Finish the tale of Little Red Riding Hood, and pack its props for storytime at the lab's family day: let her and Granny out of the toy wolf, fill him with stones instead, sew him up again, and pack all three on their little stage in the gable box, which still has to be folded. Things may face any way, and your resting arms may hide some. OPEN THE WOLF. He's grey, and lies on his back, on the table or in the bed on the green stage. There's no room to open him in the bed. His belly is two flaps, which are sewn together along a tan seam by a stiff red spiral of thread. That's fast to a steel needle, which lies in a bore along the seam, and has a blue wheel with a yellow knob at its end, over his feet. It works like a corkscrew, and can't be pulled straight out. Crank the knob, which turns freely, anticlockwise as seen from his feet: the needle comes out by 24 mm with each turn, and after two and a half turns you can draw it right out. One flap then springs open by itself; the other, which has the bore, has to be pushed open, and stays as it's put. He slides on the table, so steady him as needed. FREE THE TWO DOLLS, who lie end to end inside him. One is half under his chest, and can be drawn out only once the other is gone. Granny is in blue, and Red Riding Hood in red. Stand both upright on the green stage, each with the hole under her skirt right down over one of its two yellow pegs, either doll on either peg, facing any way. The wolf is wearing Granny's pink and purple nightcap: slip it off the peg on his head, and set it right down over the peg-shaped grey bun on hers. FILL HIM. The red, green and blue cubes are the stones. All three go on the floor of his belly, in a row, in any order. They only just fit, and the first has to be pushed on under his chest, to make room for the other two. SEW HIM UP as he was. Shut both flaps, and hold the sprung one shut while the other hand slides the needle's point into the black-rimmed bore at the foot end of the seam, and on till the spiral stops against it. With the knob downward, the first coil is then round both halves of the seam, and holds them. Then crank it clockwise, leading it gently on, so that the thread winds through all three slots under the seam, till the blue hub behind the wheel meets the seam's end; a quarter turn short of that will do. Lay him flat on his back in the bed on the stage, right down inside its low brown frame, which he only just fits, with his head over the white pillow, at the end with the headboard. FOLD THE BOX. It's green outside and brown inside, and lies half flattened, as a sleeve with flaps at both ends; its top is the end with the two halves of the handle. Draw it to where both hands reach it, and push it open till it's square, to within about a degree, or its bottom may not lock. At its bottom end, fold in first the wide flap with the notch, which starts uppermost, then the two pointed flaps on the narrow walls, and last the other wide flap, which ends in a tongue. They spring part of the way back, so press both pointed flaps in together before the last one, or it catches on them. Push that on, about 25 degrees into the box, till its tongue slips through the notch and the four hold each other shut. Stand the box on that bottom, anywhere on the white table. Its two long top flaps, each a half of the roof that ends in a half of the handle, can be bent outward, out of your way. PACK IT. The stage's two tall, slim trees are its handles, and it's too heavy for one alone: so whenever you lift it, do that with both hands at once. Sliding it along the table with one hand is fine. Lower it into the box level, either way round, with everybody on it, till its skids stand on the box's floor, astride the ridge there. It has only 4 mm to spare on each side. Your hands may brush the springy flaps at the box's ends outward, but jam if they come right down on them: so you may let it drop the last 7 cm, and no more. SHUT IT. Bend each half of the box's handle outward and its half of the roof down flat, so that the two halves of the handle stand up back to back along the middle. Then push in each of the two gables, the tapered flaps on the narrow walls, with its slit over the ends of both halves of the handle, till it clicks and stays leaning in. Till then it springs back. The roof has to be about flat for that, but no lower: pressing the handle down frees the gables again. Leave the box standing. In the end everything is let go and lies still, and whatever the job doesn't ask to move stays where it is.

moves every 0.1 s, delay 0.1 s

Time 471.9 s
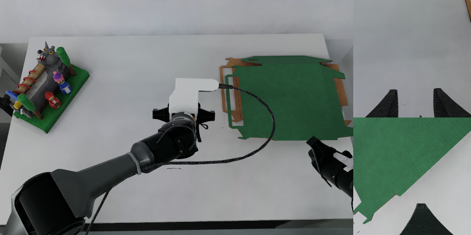C565 R577674311489576564566553447000 L509686346505575566600498495032

L526493500505499504500
L529493500504498503500
L534493498504498502500
L526493499504498502500
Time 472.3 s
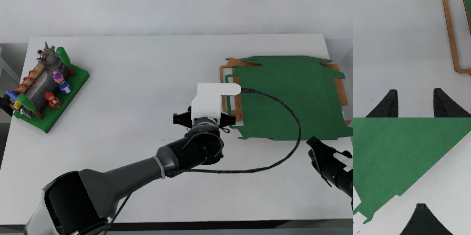C565 R577674311489576564566553447000 L521687343504575566600498496032

L521492500505498503500
L517491502505498503500
L515490503505498503500
L512489503505499503500
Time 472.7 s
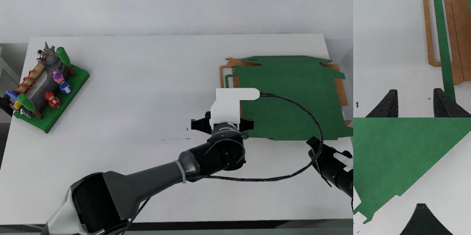C565 R577674311489576564566553447000 L530688341503575566600497498032

L508489504505499503500
L506488505506499503500
L504487505506500503500
L503486506506500503500
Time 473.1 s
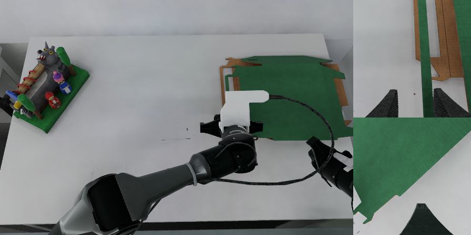C565 R577674311489576564566553447000 L535690339503576565600497500032

L503486506506500503500
L504486506506500503500
L501486506506500503500
L498485507506500503500
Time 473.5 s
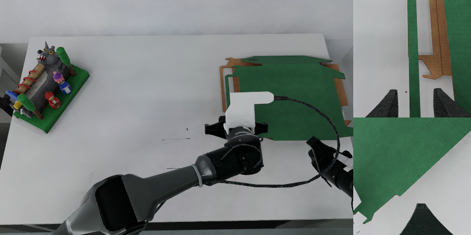C565 R577674311489576564566553447000 L537690339503576565600496501032

L496484508506500503500
L496484508506500503500
L495484508506500504500
L495485508506501504500
